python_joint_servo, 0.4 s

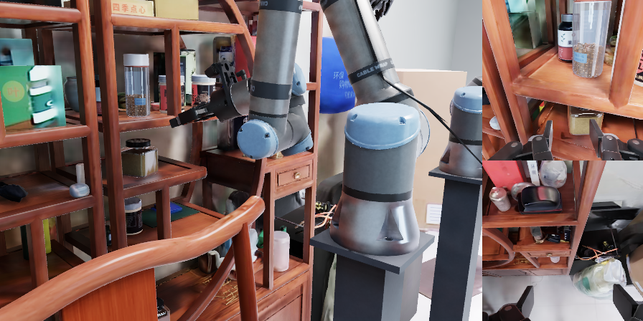R joints -73 -53 -113 -77 81 16, 374 -375 415, 49 -2 -87, -3 -100 1, 88. L joints -78 -114 -149 63 97 -2, 514 310 160, 88 31 -35, 32 -95 -2, 46. Camera -292 985 311, 65 -73 -23, -75 -67 0
right.servo_j([-1.273, -0.922, -1.964, -1.337, 1.407, 0.275])
right.gripper.move(0.088)
left.servo_j([-1.362, -1.996, -2.604, 1.094, 1.686, -0.030])
left.gripper.move(0.046)

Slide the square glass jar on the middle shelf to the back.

left.servo_j([-1.571, -2.625, -2.192, 1.591, 2.011, -0.041])
